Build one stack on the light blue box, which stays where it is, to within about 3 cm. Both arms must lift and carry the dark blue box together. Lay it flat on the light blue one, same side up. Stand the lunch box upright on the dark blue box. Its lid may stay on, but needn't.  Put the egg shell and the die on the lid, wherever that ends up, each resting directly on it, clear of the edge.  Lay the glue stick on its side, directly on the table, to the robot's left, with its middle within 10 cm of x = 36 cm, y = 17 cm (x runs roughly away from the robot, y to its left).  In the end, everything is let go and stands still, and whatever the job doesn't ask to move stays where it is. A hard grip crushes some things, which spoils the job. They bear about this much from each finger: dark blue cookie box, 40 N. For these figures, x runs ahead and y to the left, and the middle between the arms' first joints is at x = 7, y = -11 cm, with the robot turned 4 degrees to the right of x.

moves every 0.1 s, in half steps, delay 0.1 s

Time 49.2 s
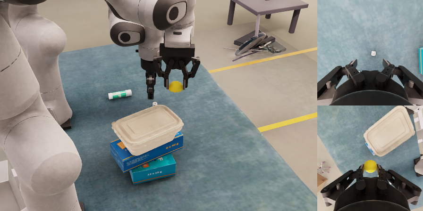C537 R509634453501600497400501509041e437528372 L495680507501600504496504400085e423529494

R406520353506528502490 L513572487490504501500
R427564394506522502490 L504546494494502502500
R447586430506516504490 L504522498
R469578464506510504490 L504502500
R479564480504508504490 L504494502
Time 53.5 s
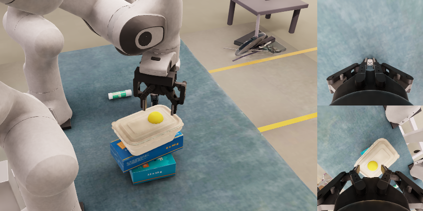C537 R501636425497600500403497522075e414532357 L496688504500600499496499400016e430532500

R529448298498500494500 L496382494502494500490
R525458297496500494506 L492350473504492498490
R523462301496498494500 L483332455508490497490
R519466319496498494505 L478340420510486497490
R516470335496498494500 L476356390508484495490
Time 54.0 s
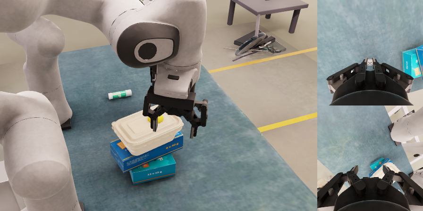C537 R509629394498600501403497523081e401538352 L496668498498600497505497400016e414528482

R507476370496500496500 L474382364506480494490
R501478400494500498500 L473402350504476496490
R495482437494498498500 L475416344502476496490
R493482461494498498500 L480420340500474496490
R490484473494498498500 L486416335498474498490
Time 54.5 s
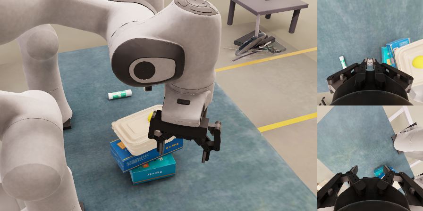C537 R512627375499600503403498523084e397540353 L489646469499600502520502402016e383534459

R490486475492498497500 L490414331496474498490
R490486475492498497500 L491414327496476498490
R490486475494498498500 L491418325496476498490
R490486477494500498500 L492466337496476500490
R490486477494500498500 L493512349494476500490
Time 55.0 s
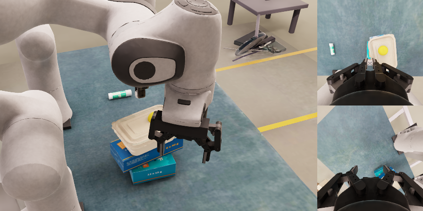C537 R512627375499600502403499523084e397540353 L485632439501600503537502407016e370540455

R490486477494500498500 L498554394494482502490
R490486477494500498500 L505574434494488504490
R490486477494500498500 L517568465492494503490
R489486481 L520558479490498505490
R491490489 L519540481488498505490
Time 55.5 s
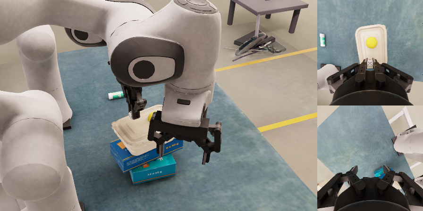C537 R512626373499600501402499522084e396541352 L483640428502600505545504411016e370542452

R494494498 L516526477488500505490
L514516475488500503490
R498504502 L514512475490502503490
R498504502 L514510475490502501490
R498506502 L514510475490502501490
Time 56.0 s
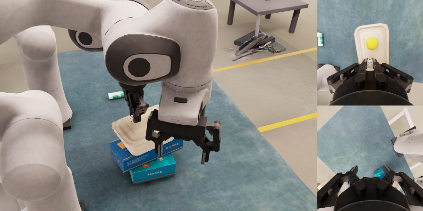C537 R511625372500600501402500522084e394542352 L483643428501600504545503411016e373540452

R498506502 L514510475490502501490
R498506502 L514510477490502501490
R498506502 L512510477490502503490
R498506502 L511510481492502503490
R498504504 L511508483492502503490e524492498
R498504506 L511506483492502503490
R498504506 L511506483494502502490
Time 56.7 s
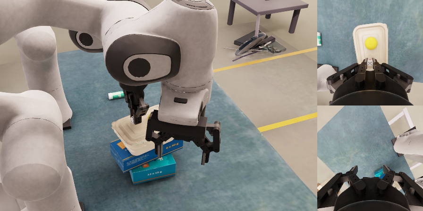C537 R511625371500600500403500522084e394542352 L483644427501600503546502411016e373540452

R498504504 L511504483494504502490
R498504504 L511502483494504502490
R498504504 L511502483494504502490
R498502504 L511502483494504502490
R500502504 L511502483494504502490
R500502504 L513500485494502502490
R500502504 L513500485494502502490
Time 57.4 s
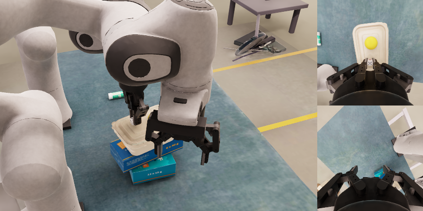C537 R511625372500600500403500522084e394542351 L483644427501600503546502411016e374540451

L511500485494504502490
L511498485494504502490
L509498485494504502490
L509498485494504502490
L509498485494504502490
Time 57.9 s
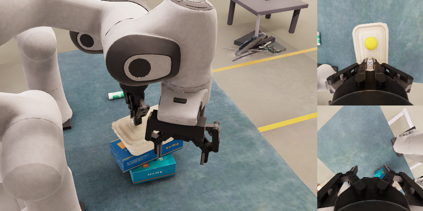C537 R511625372500600500403500523084e394542351 L484644427501600503547502411016e374540451

L509498485494504502490
L509498485494504502490
L509500487496504502490
L507500490
L504502494
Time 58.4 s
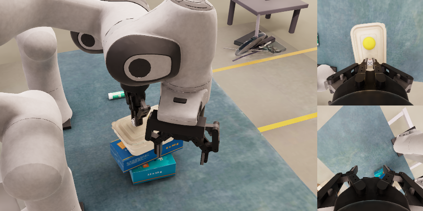C537 R511625372500600500403500523084e394542351 L484644426501600501546500411016e375540451

hold
hold
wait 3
L500502500
L500506500
L500506500500500500528
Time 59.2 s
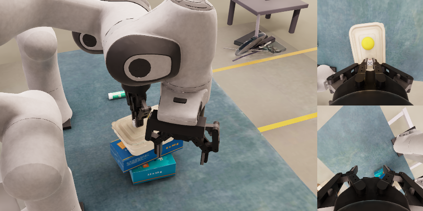C537 R511625372500600500403500523084e394542351 L485644425500600500545500411016e376539451

L500506500500500500528
L500504502500500500528
L500502502500500500519
L500482502500500500508
L498462502
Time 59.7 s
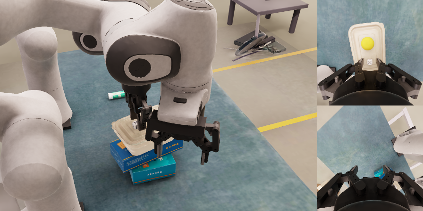C537 R511625372500600500403500523084e394542351 L485645425500600500545500411044e376539451

L483418509500500500512
L464380519500500500512
L437360534504502498532
L416356546508502495522
L416382546511502493528
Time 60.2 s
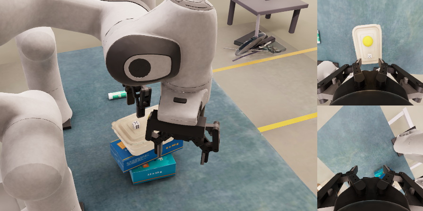C537 R511625372500600500403500523084e394542351 L481628426496600495545497411069e370540454

L425410543513500491516
L445446536513500491509
L461474533512498495500
L474490532510498497500
L478498530510498499500
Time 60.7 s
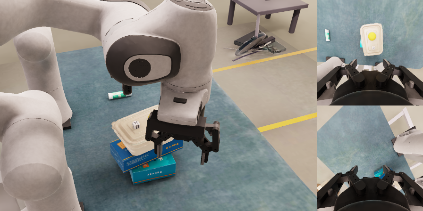C537 R511625372500600500403500523084e394542351 L474617427499600496544497410085e358546456

L478498528508498499500
L478498528508498499500
L480496527508498499500
L480496527508498499500
L480496527508498499500
L480496527508498499500
L480496527508498499500
L480494521506498496500
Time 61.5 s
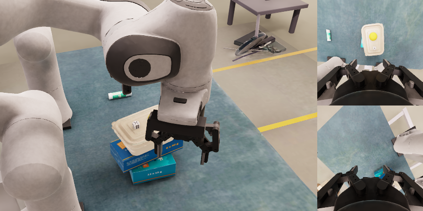C537 R511625372500600500403500523084e394542351 L474617429499600498544499410085e357546456

L483494515504498496500
L487496507
L492498505
L494500504
L496500502
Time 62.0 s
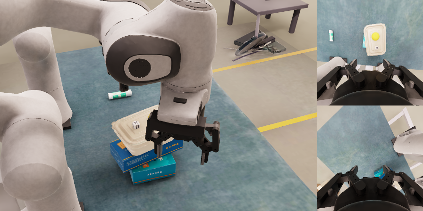C537 R511625372500600500403500523084e394542351 L472617431500600499544499410085e355548457

L496500502
L496498502
L496498502
L496498502
L496498502
L496498502
L496498502
L496500500
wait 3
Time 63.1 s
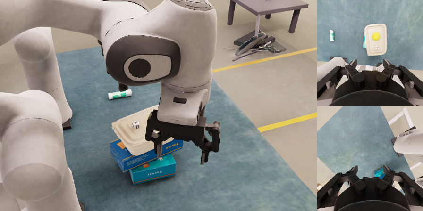C537 R511625372500600500403500523084e394542351 L472617431500600500544500410085e355548457

hold
hold
hold
hold
hold
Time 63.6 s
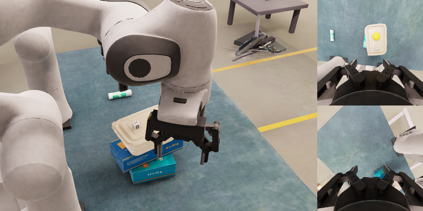C537 R511625372500600500403500523084e394542351 L472617431500600500545500411085e354548457

hold
hold
hold
hold
hold
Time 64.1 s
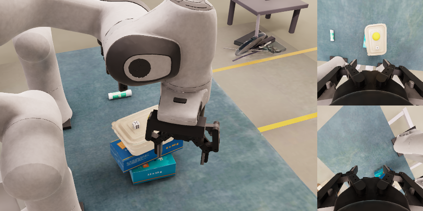C537 R511625372500600500403500523084e394542351 L472617431500600500545500411085e354548457

hold
hold
hold
hold
hold
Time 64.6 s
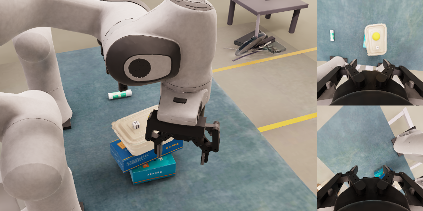C537 R511625372500600500403500523084e394542351 L472617431500600500545500411085e354548457

done
